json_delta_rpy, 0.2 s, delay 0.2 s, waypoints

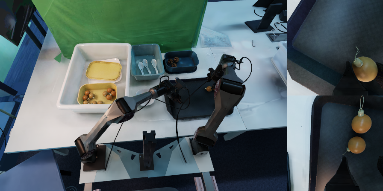R 350 -459 83, 2 -1 -100, -98 -20 -2, 51. L 290 -221 43, 21 -39 -90, -87 -50 2, 36. Camera -179 15 893, 51 -3 -86, -7 -100 -1

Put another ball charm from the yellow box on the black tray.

{"right": {"position": {"x": 0.4, "y": 1.0, "z": 0.3}, "rotation": {"roll": -0.2, "pitch": 0.2, "yaw": 0.2}}, "left": {"position": {"x": 0.6, "y": -8.3, "z": -17.8}, "rotation": {"roll": -0.3, "pitch": -1.4, "yaw": -0.9}, "grip": 0.52}}
